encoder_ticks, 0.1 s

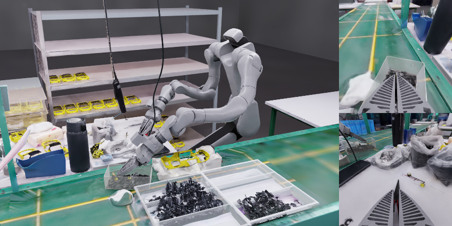R joints -79 -14 -8 -128 -5 -58 31, 546 -74 26, 68 46 -57, 56 -83 -1, 11. L joints 36 39 20 -70 -37 46 -8, 776 372 39, 76 -10 -65, -14 -99 -1, 1. Camera 1021 1680 814, -33 -88 -34, -94 35 0
1146,1891,1960,594,1986,1390,2406,11,2458,2492,2271,1247,1622,2576,1954,1

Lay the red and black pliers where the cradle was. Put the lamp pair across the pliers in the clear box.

1144,1893,1958,592,1985,1394,2403,4,2457,2493,2271,1247,1623,2574,1951,0
